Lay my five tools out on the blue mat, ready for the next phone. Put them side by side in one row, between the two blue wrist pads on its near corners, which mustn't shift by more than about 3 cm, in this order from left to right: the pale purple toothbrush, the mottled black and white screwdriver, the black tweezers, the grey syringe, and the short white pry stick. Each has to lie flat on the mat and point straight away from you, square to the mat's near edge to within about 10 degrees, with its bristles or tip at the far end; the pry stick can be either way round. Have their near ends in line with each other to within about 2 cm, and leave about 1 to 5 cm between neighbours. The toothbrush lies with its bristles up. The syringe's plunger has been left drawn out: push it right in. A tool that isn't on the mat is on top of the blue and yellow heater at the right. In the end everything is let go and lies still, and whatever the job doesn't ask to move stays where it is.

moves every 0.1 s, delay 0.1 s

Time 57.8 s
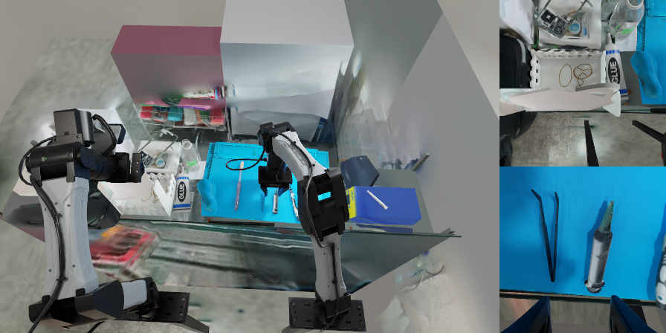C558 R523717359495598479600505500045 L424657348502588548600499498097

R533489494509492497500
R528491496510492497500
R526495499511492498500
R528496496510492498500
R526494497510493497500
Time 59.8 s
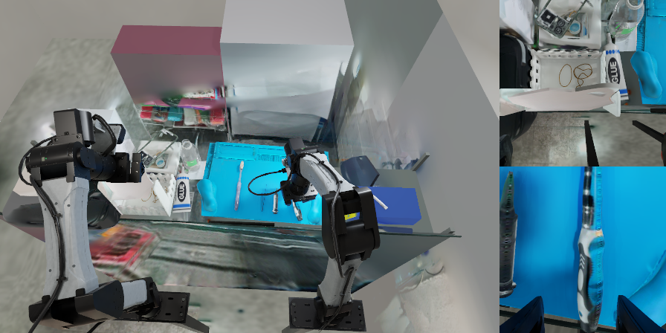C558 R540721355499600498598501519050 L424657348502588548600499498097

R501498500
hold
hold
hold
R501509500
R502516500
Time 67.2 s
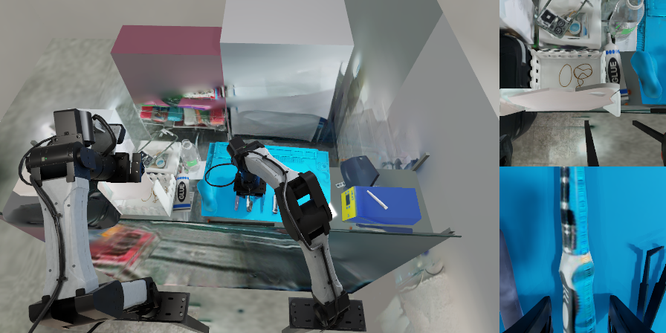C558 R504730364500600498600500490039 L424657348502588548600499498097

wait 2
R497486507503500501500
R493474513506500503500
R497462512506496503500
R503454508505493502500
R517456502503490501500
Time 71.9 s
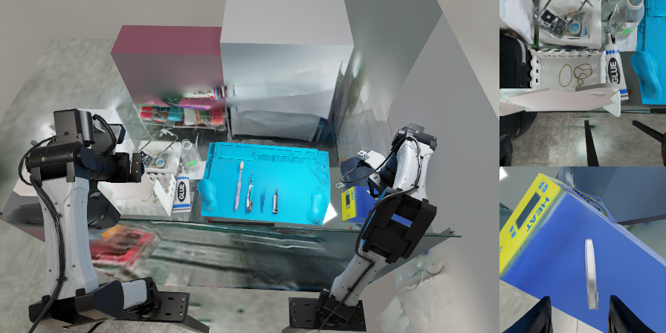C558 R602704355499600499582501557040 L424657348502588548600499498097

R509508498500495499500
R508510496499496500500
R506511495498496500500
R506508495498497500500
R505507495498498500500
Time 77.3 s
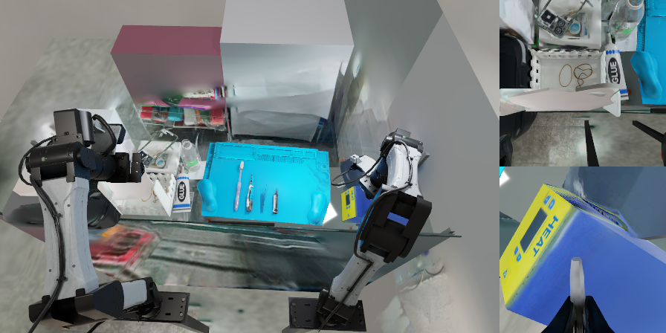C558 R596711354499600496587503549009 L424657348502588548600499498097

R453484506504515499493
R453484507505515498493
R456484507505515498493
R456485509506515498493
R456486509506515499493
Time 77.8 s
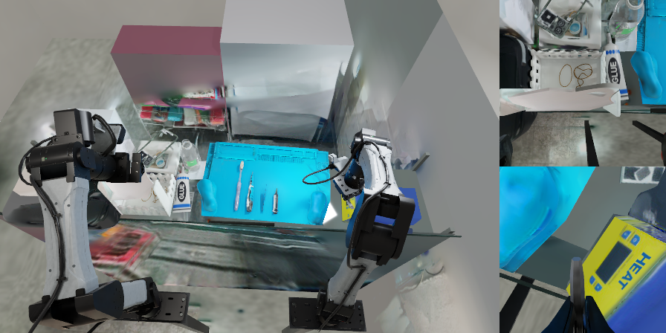C558 R577712354499600493593503537009 L424657348502588548600499498097

R456487508506514499493
R455488508506514499493
R454489507507515499493
R456489507507515500493
R456491507506516500493
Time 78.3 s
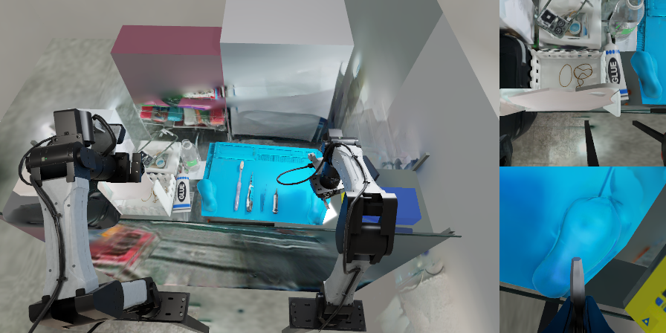C558 R560714355500600494597501525009 L424657348502588548600499498097

R456492508506516500493
R457494507505516501493
R458501506504517501493
R461506505503518501493
R469507503502516501493
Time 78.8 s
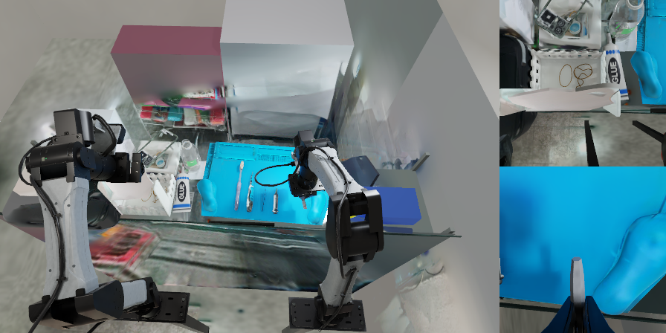C558 R544716356501600498600499509009 L424657348502588548600499498097

R477509502501516501493
R483509503502515502493
R486507502502512502493
R489506500502507501493
R490504501502504501493
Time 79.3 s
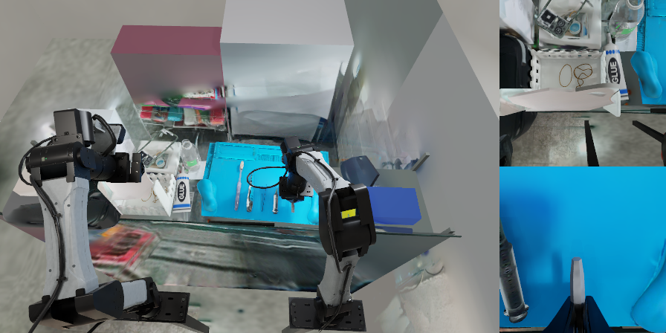C558 R539723356501600497600499493009 L424657348502588548600499498097

R491503502502502501493
R491502502
R491501502
R491499502
R491499502
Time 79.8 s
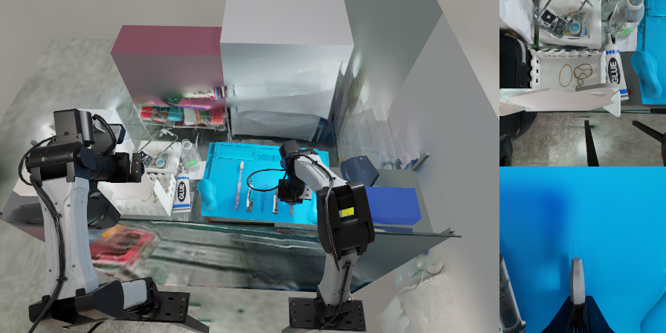C558 R538727356501600498600498491009 L424657348502588548600499498097

R491499503
R491498503
R491497502
R491496502
R491495503
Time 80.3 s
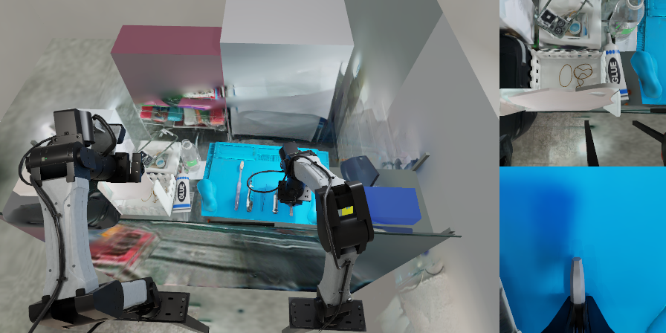C558 R538729356501600497600498490009 L424657348502588548600499498097

R491494503
R491494503
R491493503
R491493503
R492493504
R495493504
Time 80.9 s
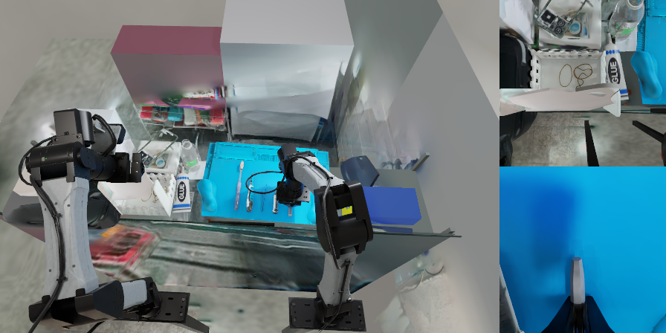C558 R537729356501600497600498491009 L424657348502588548600499498097

R497493504
R498494505
R498494505
R499494505
R499494504
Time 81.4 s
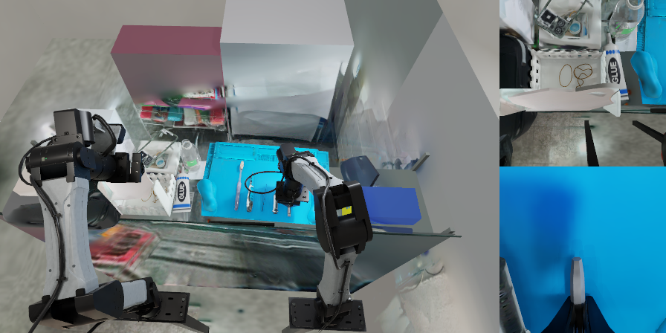C558 R537729356501600498600499490009 L424657348502588548600499498097

R499495502
R500496502
R500497502
R500498501
hold
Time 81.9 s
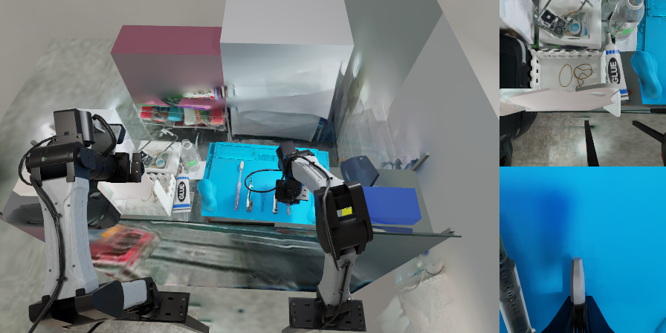C558 R536728357500600499600500490009 L424657348502588548600499498097

hold
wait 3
R500500500499500500522
R500500500499500500522
R500501500500500500515
R501502499
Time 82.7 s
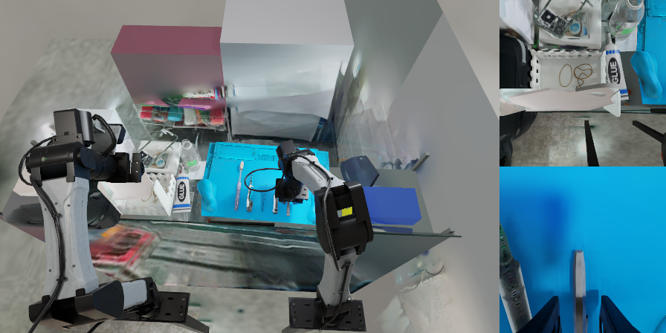C558 R536727357500600500600500490029 L424657348502588548600499498097

R501502498
R501502497
R499490506502500501500
R497478513505500501500
R498464512506500501500
R500457506507500501500
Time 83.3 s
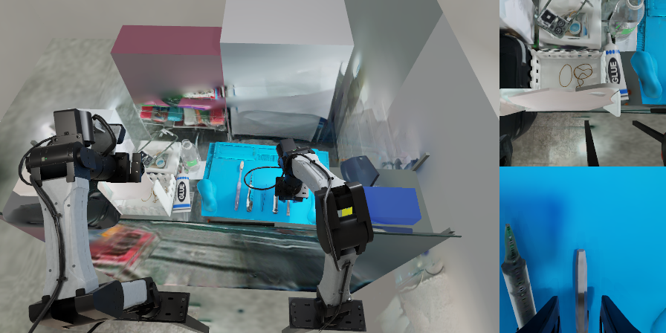C558 R536724358500600501600500490029 L424657348502588548600499498097

R508448496509499500500
R514443491511499498500
R523441488512499498540
R530443487513499497540
R538445487513499496540
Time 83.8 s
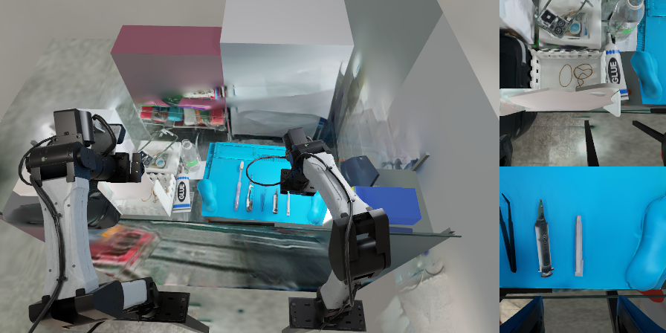C558 R538702354497599512600504491059 L424657348502588548600499498097

R540446487513498495530
R541446488513498495519
R542446488513497495505
R542447486513497495500
R541447486513496495500
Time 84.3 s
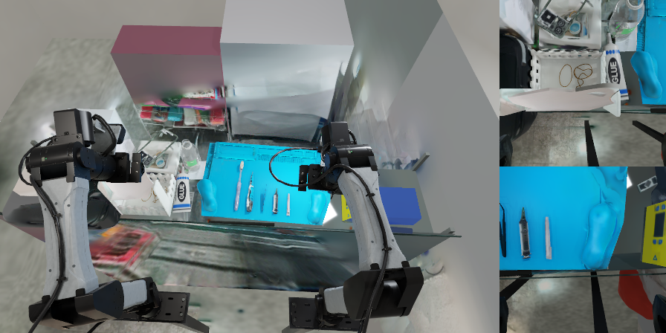C558 R555679347500596529599503490098 L424657348502588548600499498097

R536450487512496496500
R532454489511495496500
R524463492509494497500
R518470494507494498500
R510483498504495499500
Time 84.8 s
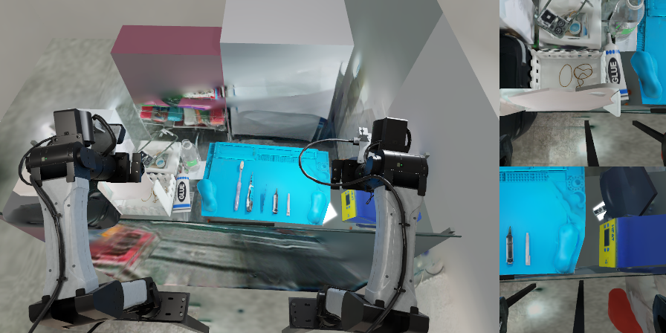C558 R569659341504589545600500491098 L424657348502588548600499498097

R504492501502496499500
R501499502
R502500502
R502500502
R502500502
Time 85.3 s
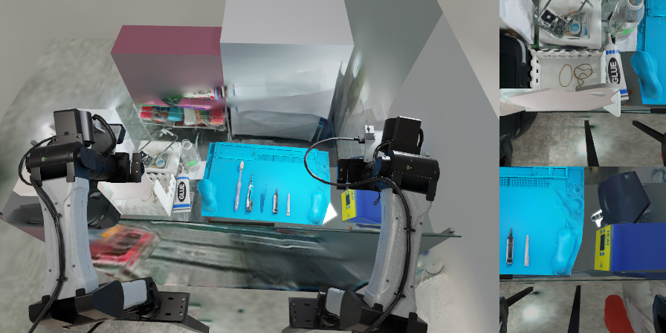C558 R570656341503588548600500494098 L424657348502588548600499498097

R502501502
R502502502
R501502501
R501502501
hold
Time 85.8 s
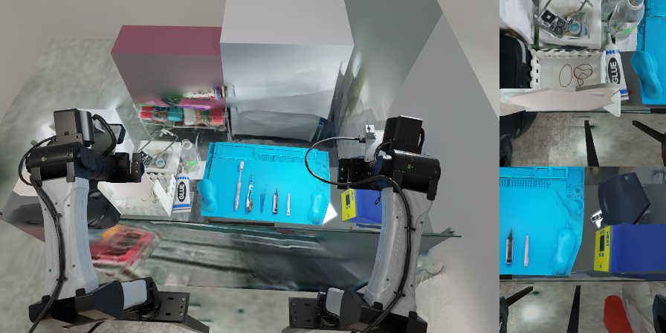C558 R571656341503588547600500495098 L424657348502588548600499498097

hold
hold
hold
hold
hold
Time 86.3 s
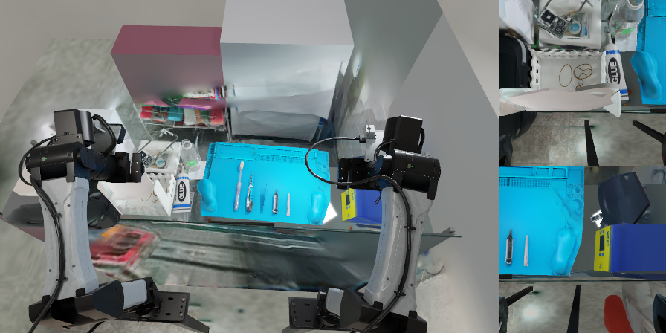C558 R571656341503588547600500495098 L424657348502588548600499498097

hold
hold
hold
hold
hold
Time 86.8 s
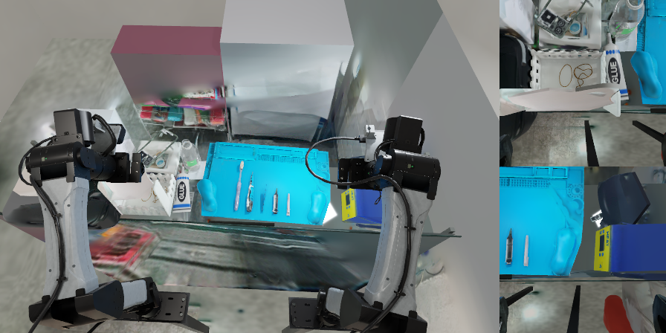C558 R571656341503588547600500495098 L424657348502588548600499498097

hold
hold
hold
hold
hold
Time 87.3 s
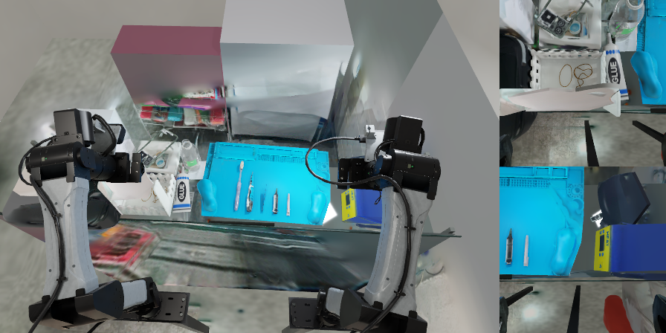C558 R571656341503588547600500495098 L424657348502588548600499498097

done
